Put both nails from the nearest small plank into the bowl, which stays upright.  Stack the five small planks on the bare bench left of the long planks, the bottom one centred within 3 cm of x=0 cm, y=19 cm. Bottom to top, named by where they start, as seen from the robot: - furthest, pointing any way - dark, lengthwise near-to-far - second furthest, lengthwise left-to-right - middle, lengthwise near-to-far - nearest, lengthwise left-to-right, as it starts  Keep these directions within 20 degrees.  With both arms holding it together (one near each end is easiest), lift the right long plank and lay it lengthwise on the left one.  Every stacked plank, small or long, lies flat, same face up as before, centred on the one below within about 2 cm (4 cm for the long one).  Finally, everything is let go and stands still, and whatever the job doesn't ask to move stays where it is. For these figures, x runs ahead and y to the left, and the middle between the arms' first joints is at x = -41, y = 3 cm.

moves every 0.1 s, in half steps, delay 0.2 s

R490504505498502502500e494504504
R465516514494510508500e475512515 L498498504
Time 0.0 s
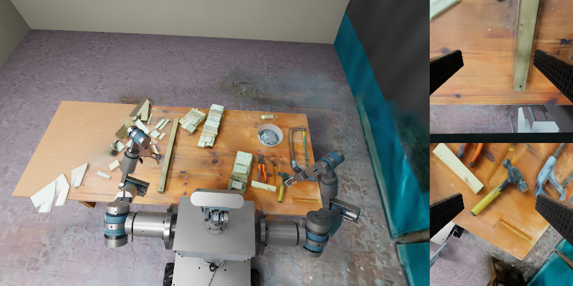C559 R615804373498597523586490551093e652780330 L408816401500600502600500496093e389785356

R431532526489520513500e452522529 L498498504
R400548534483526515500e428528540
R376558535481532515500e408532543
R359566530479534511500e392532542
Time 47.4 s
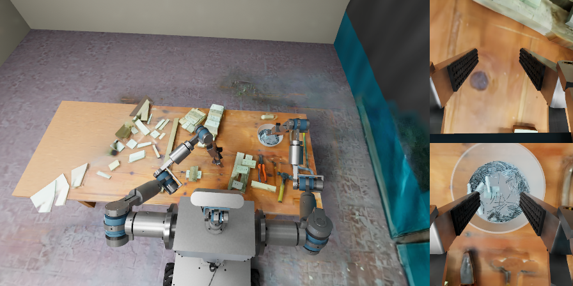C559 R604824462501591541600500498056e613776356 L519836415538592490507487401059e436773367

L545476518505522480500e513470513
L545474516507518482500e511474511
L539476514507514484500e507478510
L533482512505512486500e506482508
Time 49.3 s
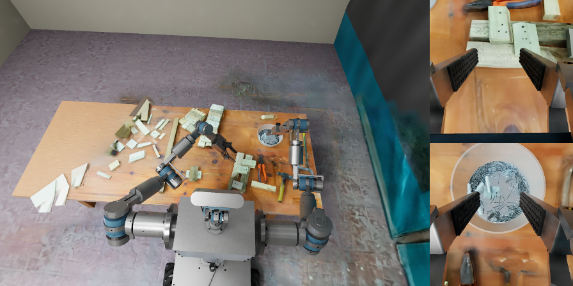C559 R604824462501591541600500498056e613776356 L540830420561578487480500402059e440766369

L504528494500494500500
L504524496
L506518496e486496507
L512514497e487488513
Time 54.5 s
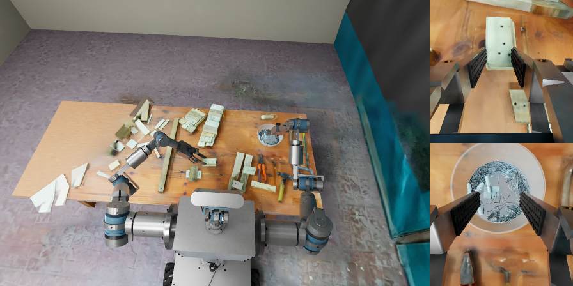C559 R604824462501591541600500498056e613776356 L491832415568573495495498400035e379776361

L423496444502506508490e433480456
L445498455500504506490e452482469
L470498472e473488481
L489500487e490496493
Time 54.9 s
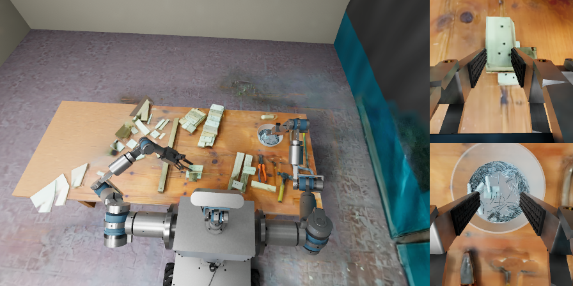C559 R604824462501591541600500498056e613776356 L468830401563578496492500400035e360773349

L500500494
L504500496
L504500496
L502500496
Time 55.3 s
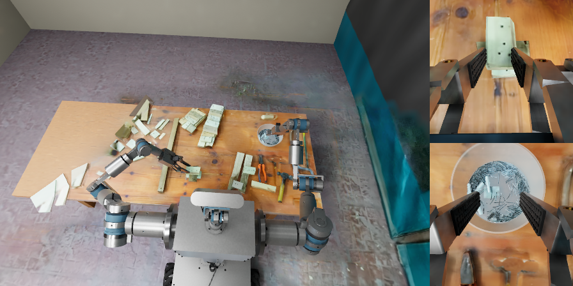C559 R604824462501591541600500498056e613776356 L465830399562578495492500400035e357772347

hold
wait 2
L500512498
L500524498
L500528498
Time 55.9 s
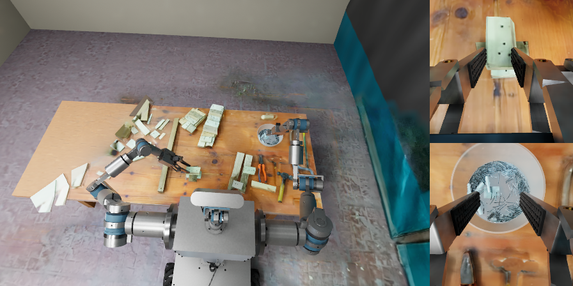C559 R604824462501591541600500498056e613776356 L465830399563578495492500400035e357772347

L500528500
L500520500
L500512498
L500508498
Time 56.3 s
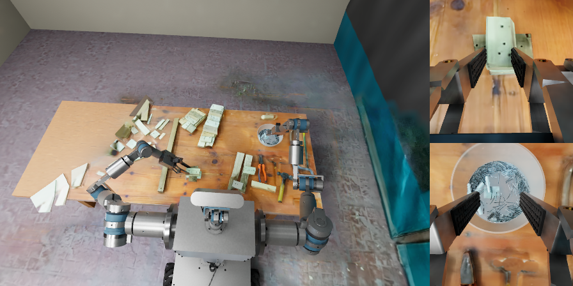C559 R604824462501591541600500498056e613776356 L465836399562578495492500400035e357774345

L500508500
L500508500
L500506500500502502518
L500502500500502502518
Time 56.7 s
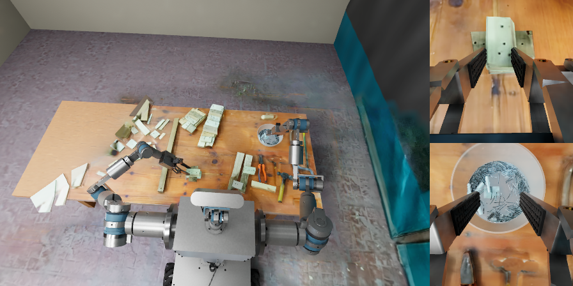C559 R604824462501591541600500498056e613776356 L465837399562578495492500400035e358775345

L500500500500500500516
L500500500500500500505
hold
hold
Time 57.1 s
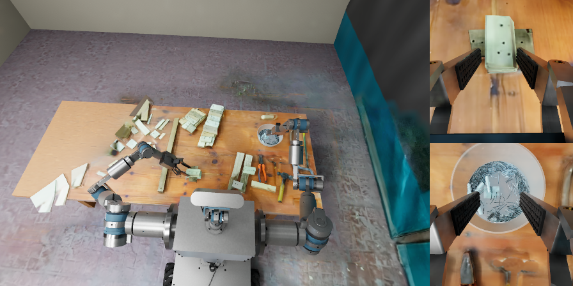C559 R604824462501591541600500498056e613776356 L465838398562578495492499400050e358775345

hold
L500488500
L500476500
L500452500500500500523
L500432500500500500523
L500456502502500500515
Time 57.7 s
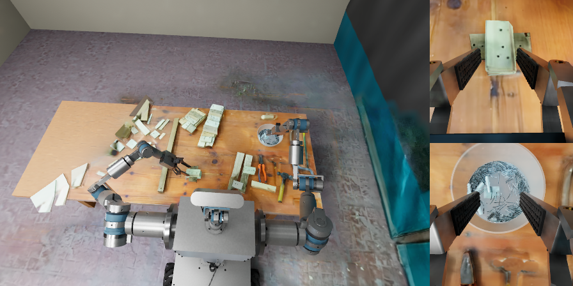C559 R604824462501591541600500498056e613776356 L465835398562578494491499400055e358774346

L500488502e492486502
Le494490502
hold
hold
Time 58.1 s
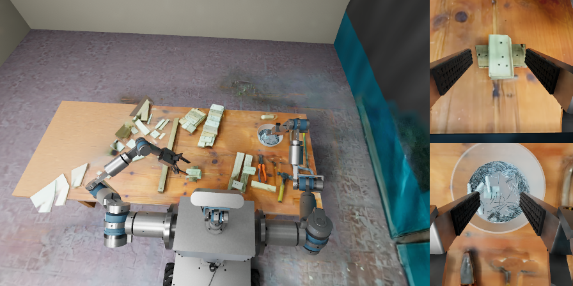C559 R604824462501591541600500498056e613776356 L466827398562578495491500400073e357771348

hold
L506502504e506502504
L525508515498498498500e523510517
L553516525494496498500e548518533
L582522531492498498500e575524548
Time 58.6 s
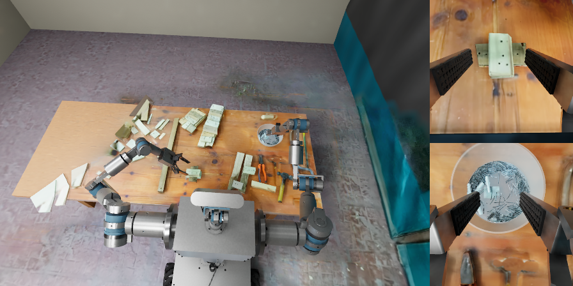C559 R604824462501591541600500498056e613776356 L466828399562578495492499400073e358771349

L608524536492500498500e599524559
L630522533492500502500e620516565
L648518524494504506500e638504566
L657514513496506508500e650488564
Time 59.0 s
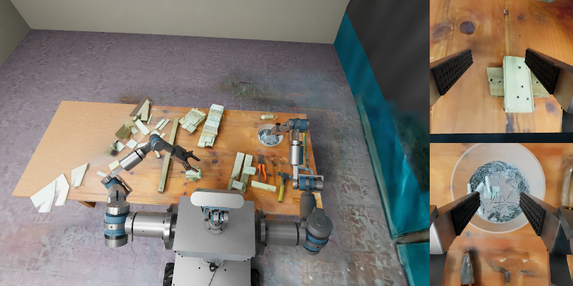C559 R604824462501591541600500498056e613776356 L484834406562578491494493400073e375775359

L658506503499508512500e657472555
L654496495505510514500e661458543
L644488488509512516500e654448529
L625484485511510517500e645440516
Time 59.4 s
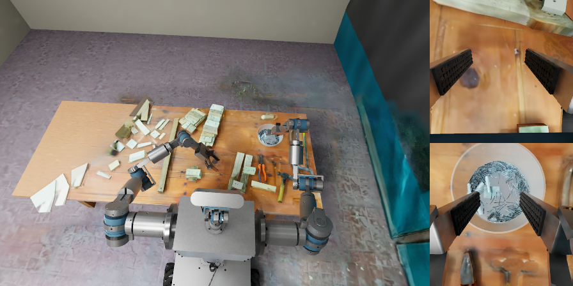C559 R604824462501591541600500498056e613776356 L512837408557581487492490401073e402773371

L605478486511508517500e626440505
L581478487513508513500e604444496
L560478491511506509500e572458494
L532486496506504506500e544472494
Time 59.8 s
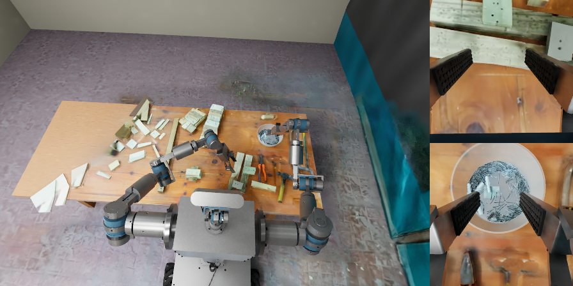C559 R604824462501591541600500498056e613776356 L541834405544589489485496401073e434761374

L512494499e518488497
hold
hold
hold
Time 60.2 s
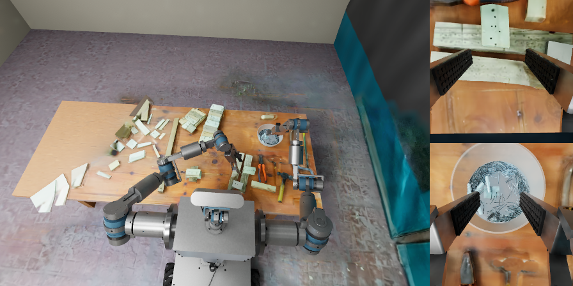C559 R604824462501591541600500498056e613776356 L547832404541591492483499401073e443756374

hold
L512502499500498496500
L524506499500498492500
L528506500499498490500
L528506498497498490500e513528483
L528506498497498490500e515528481
